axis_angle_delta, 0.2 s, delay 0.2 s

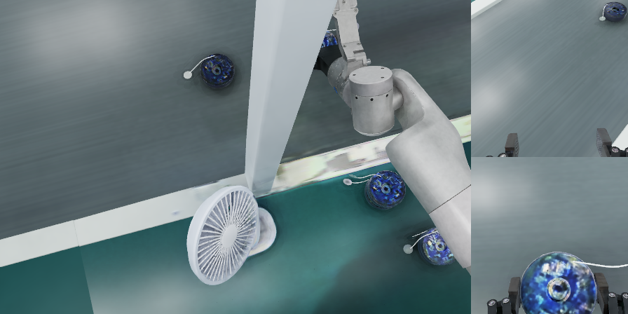R 584 -97 73, 63 21 -74, 31 -95 -1, 65. L 259 425 210, 74 -32 -58, -40 -92 -1, 71. Camera 154 24 1054, 22 2 -98, 7 -100 0

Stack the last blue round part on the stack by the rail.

right position: -4.7 -2.8 0.5; rotation: -0.04 0.04 1.00 3.0; gripper: 5.3
